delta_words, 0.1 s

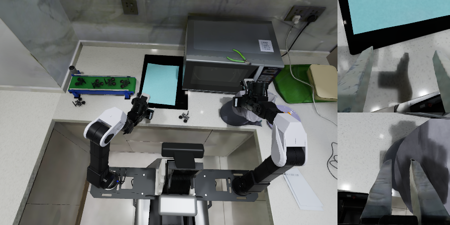R 367 783 485, -4 76 65, 100 1 4, 23. L -97 882 486, 29 63 71, 92 0 -38, 65. Camera 970, 2 89 46, 100 -2 0

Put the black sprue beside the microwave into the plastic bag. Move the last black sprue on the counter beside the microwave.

R left 23 down 4 near 5 ccw 3 open 1 L left 39 away 1 ccw 5 open 1
